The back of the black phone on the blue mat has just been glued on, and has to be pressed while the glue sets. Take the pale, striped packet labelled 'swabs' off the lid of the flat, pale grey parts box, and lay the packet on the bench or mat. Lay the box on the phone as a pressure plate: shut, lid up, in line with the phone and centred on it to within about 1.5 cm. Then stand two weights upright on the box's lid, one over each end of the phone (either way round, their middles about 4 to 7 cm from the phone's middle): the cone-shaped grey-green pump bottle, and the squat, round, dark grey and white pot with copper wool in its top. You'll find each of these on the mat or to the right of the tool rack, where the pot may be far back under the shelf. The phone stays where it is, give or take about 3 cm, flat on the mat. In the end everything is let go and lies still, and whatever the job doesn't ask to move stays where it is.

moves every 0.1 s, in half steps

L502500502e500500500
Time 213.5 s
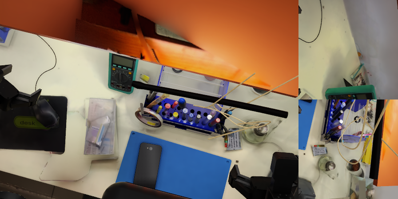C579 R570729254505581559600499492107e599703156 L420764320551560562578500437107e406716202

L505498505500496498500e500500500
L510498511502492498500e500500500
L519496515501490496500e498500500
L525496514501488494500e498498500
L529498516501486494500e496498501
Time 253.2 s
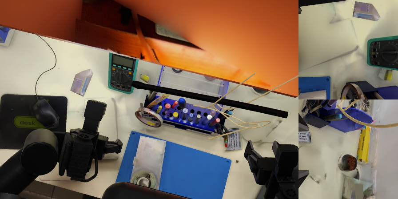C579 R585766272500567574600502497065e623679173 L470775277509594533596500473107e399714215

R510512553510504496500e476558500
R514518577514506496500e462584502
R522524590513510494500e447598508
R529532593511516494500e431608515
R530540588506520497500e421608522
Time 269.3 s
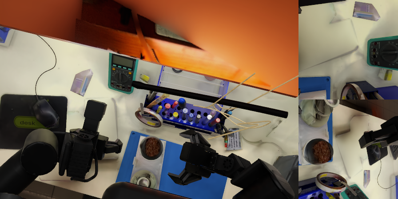C579 R520768264431569522530499596106e603710182 L470775277509594533596500473107e399714215

R503502495
hold
hold
hold
hold
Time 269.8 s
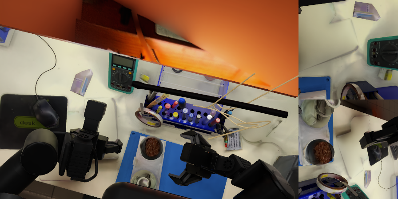C579 R520768263431569522530499596106e603710181 L470775277509594533596500473107e399714215

hold
hold
hold
hold
hold
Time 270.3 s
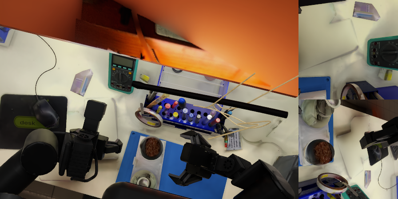C579 R520768263431569522530500596106e603710181 L470775277509594533596500473107e399714215

hold
hold
hold
hold
hold
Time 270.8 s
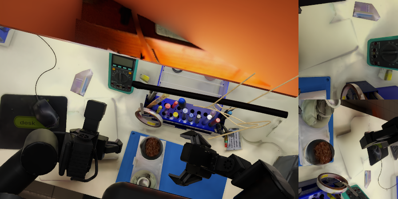C579 R520768263431569522530500596106e603710181 L470775277509594533596500473107e399714215

done
